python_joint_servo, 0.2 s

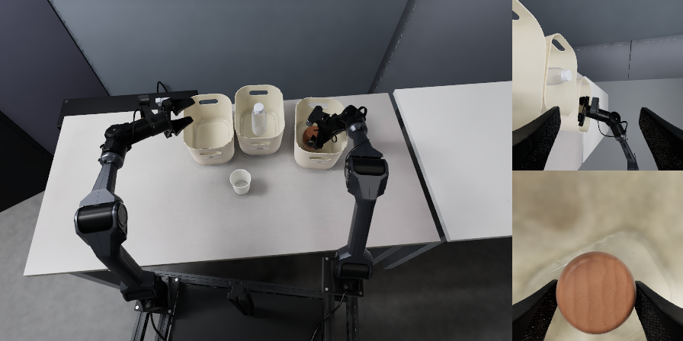R joints -3 129 -98 36 55 -83, 501 -287 72, 29 41 -86, 80 -60 -1, 75. L joints -6 108 -86 -85 59 19, 476 140 306, 52 -83 -20, -2 -24 97, 82. Camera -144 -29 1062, 46 -2 -89, -9 -100 -2
right.servo_j([-0.059, 2.256, -1.702, 0.629, 0.957, -1.440])
right.gripper.move(0.075)
left.servo_j([-0.099, 1.883, -1.504, -1.483, 1.023, 0.331])
left.gripper.move(0.082)

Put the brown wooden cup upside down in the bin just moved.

right.servo_j([-0.048, 2.269, -1.683, 0.637, 0.911, -1.463])
right.gripper.move(0.060)
left.gripper.move(0.081)
